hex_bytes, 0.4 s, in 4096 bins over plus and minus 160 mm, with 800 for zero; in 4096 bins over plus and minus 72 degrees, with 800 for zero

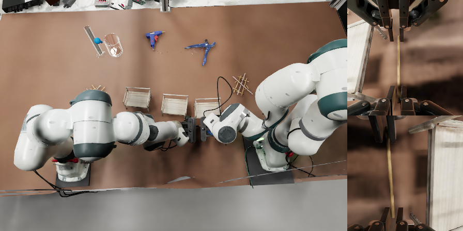R 237 1122 345, 8 92 39, -1 -39 92, 13. L 125 1124 338, 63 72 29, 0 37 -93, 11. Camera 1145, 0 94 34, 100 0 0

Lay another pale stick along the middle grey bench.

77A92B59590E7F2813DFA92974B67974E805776DE7
